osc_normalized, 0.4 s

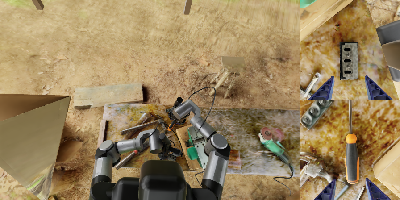R 488 -147 100, 13 5 -99, -48 -87 -11, 44. L 253 -106 103, -13 -40 -90, -95 32 0, 46. Camera 73 20 1327, 43 1 -91, 4 -100 1

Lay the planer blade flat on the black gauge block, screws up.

[0.000, 0.000, 0.000, 0.000, 0.000, 0.000, 0.14, 0.000, 0.000, -0.011, 0.001, -0.001, -0.003, 0.09]
